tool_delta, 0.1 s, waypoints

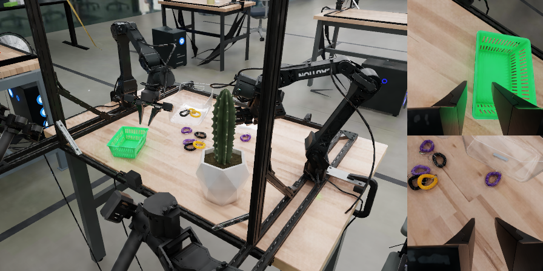R 165 540 1029, -15 82 55, 96 -1 28, 24. L -227 588 1132, -22 82 -52, -98 -19 11, 28. Camera 695, 0 50 87, 100 0 0

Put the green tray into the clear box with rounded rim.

R500500501500500499501 L505502508499500502501
